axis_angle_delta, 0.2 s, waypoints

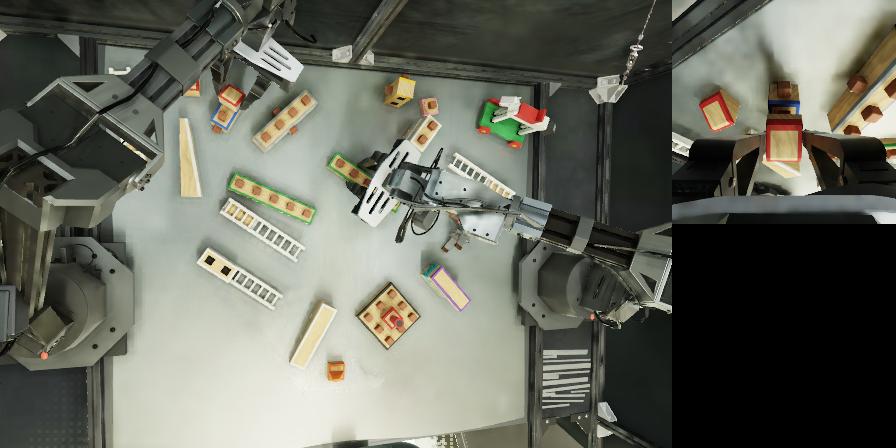R 210 -13 13, 14 22 -97, 84 -54 0, 31. L 327 212 62, -43 23 -87, -48 -88 1, 31. Camera 144 198 711, -3 -24 -97, 1 -97 24

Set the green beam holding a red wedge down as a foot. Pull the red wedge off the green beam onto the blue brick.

right gripper: 0.0
left position: 0.1 0.2 -0.3; rotation: 0.64 0.61 0.46 0.3; gripper: 0.0
